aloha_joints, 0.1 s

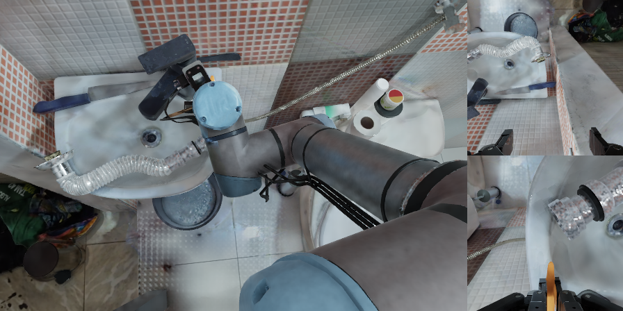R joints 103 -67 124 -171 -95 18, 537 -54 29, 41 0 -91, 9 100 4, 11. L joints 71 -127 112 -104 -81 -15, 378 345 432, 50 -1 -86, 2 100 1, 88. Camera 190 -33 776, 28 -8 -96, -11 -99 5
[1.239, -2.209, 1.952, -1.808, -1.414, -0.256, 1.00, 1.796, -1.166, 2.169, -2.986, -1.658, 0.314, 0.12]

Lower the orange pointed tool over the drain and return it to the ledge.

[1.239, -2.209, 1.952, -1.808, -1.414, -0.256, 1.00, 1.804, -1.105, 2.171, -3.053, -1.659, 0.322, 0.00]
